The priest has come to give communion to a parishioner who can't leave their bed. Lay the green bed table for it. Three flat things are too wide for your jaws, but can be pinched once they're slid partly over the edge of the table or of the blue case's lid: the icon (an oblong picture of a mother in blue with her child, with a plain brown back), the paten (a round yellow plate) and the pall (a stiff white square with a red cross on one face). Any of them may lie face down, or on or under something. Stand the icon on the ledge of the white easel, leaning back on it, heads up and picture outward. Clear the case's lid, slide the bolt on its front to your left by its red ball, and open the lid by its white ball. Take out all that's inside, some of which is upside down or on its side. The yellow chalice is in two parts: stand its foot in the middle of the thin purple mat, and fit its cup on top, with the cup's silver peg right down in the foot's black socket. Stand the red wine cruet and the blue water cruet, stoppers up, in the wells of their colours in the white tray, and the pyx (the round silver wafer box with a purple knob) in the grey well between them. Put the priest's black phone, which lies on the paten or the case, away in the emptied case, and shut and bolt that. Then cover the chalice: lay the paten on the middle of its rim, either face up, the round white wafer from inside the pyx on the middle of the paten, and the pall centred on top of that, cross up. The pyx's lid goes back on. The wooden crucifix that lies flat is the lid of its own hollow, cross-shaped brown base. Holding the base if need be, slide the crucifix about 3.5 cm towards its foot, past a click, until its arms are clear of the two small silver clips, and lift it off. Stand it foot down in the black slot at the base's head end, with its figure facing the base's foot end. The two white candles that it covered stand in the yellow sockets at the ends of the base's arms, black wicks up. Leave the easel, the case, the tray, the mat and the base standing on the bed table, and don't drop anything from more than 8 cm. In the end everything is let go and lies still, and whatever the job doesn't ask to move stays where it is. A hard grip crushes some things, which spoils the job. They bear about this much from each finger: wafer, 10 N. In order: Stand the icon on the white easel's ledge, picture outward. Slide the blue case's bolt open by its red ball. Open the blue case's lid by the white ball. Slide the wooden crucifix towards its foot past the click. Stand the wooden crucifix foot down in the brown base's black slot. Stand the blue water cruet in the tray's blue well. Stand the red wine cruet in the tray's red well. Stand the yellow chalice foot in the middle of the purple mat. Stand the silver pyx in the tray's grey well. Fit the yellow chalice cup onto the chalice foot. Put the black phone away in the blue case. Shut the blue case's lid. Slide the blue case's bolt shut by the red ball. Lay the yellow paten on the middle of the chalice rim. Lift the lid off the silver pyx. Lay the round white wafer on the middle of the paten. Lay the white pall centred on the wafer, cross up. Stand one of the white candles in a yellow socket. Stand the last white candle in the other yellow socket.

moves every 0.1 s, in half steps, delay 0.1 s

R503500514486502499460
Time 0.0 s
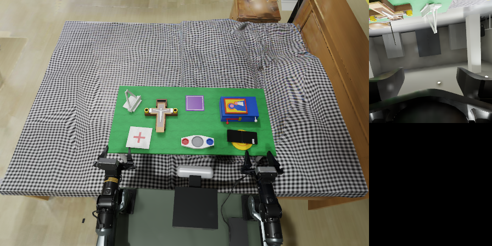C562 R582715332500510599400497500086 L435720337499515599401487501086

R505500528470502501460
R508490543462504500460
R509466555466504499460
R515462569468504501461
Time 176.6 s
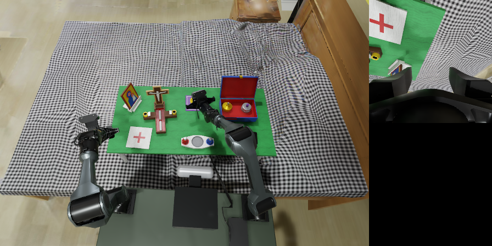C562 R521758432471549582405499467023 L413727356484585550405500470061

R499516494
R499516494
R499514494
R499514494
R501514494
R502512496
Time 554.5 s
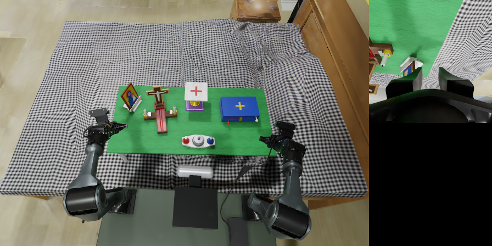C562 R608727348516586549405499533029 L421728364488583554403500477026

L469508471494494501500
L474510476494494501500
L480512482494496499500
L483514486494496499500
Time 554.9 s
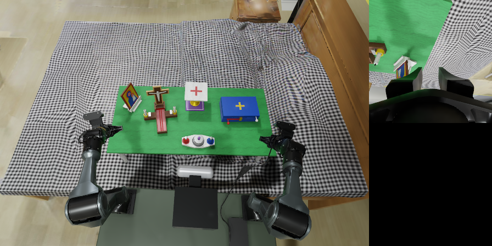C562 R608727348516586549405499533029 L416725360484583554404499473026

L485514489492496499500
L487516489492496497500
L487516491494496497500
L485514491494498499500
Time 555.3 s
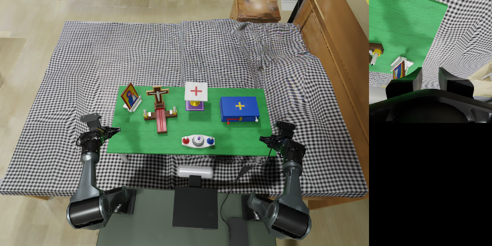C562 R608727348516586549405499533029 L415725357483583553404499471026

L490516497494498499500
L494520499494500497500
L496520502494500497500
L496520504494500497500
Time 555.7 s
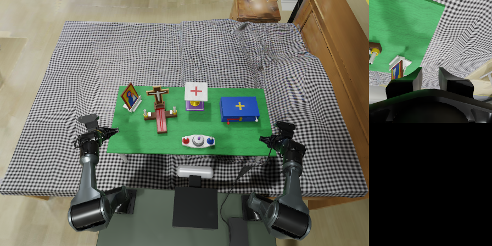C562 R608727348516586549405499533029 L413724356483583553405499470026

L496520504494500497500
L498520504494500497500
L498520504494500497500
L498516504
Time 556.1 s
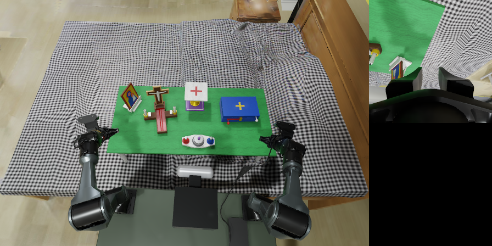C562 R608727348516586549405499533029 L413725356483583552405499470026

L498510504
L500502502
L500498502
hold
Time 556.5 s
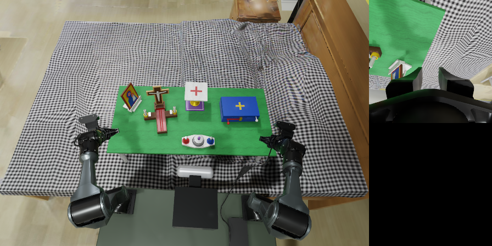C562 R608727348516586549405499533029 L413727356484585550405500470026

hold
hold
hold
hold
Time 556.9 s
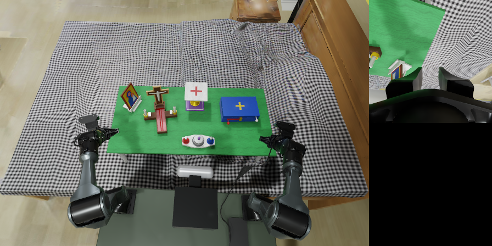C562 R608727348516586549405499533029 L413727356484585550405500470026

hold
hold
hold
hold
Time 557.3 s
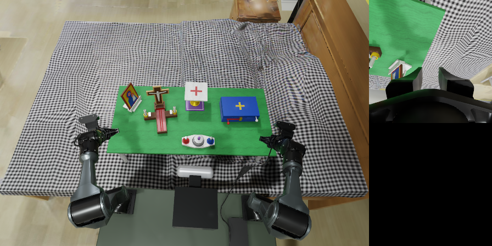C562 R608727348516586549405499533029 L413727356484585550405500470026

hold
hold
hold
hold
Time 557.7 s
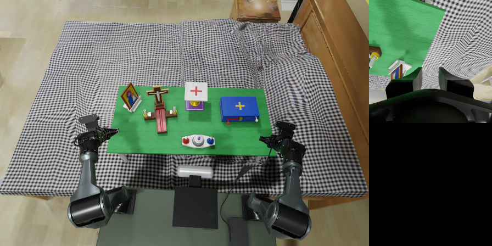C562 R608727348516586549405499533029 L413727356484585551405500470026

done
